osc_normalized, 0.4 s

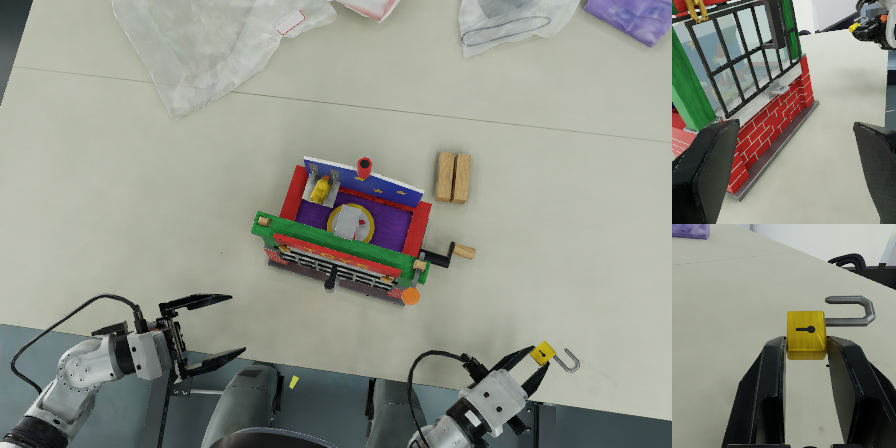R 197 -261 76, 74 -66 -9, -65 -74 17, 20. L 171 120 118, 43 -90 -3, -88 -42 -23, 60. Camera 141 -16 837, 24 4 -97, 17 -98 0

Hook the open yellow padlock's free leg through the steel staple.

[-0.028, 0.159, 0.049, -0.335, -0.009, 0.292, 1.00, 0.000, 0.000, 0.000, 0.000, 0.000, 0.000, -0.45]
